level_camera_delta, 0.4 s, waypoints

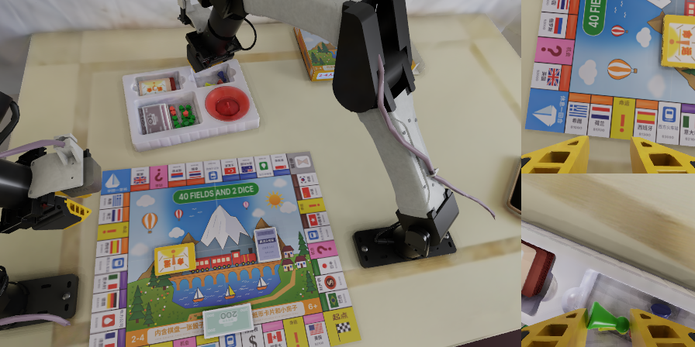R -81 498 527, -34 91 22, 76 13 64, 26. L -233 447 162, 48 87 12, 25 -1 -97, 25. Camera 558, 9 89 45, 100 -10 0

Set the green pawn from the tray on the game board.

R498494502501500501495 L500500500500500500499
